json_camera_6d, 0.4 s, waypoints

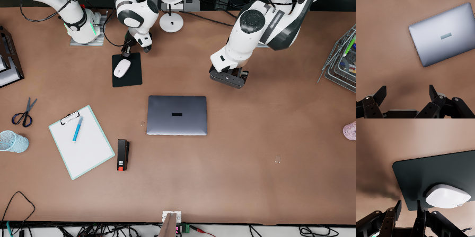R -310 -369 1192, -56 37 74, 1 90 -43, 37. L 201 -160 912, 0 32 95, -93 -35 11, 88. Camera 1039, 0 -31 -95
{"right": {"position": [-0.310, -0.369, 1.192], "rotation": [0.827, 0.236, 0.509, 0.010, 0.900, -0.435], "gripper": 0.037}, "left": {"position": [0.201, -0.160, 0.912], "rotation": [-0.365, 0.883, -0.295, -0.931, -0.347, 0.111], "gripper": 0.088}}

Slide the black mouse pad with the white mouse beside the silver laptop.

{"right": {"position": [-0.311, -0.369, 1.191], "rotation": [0.828, 0.236, 0.508, 0.010, 0.900, -0.435], "gripper": 0.038}, "left": {"position": [0.199, -0.158, 0.911], "rotation": [-0.359, 0.887, -0.291, -0.933, -0.341, 0.112], "gripper": 0.089}}
